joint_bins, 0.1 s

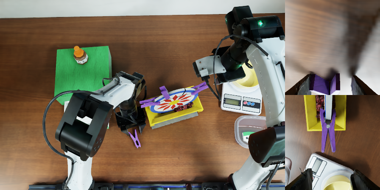R joints 6 108 112 -92 -9 -98, 347 -186 222, 1 16 -99, 97 25 5, 40. L joints -27 118 72 -65 18 -38, 218 82 15, -46 -12 -88, 27 -96 -1, 47. Camera 28 40 906, 35 1 -94, -1 -100 -1

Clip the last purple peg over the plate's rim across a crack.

128 128 128 128 128 128 107 128 128 127 129 129 128 127
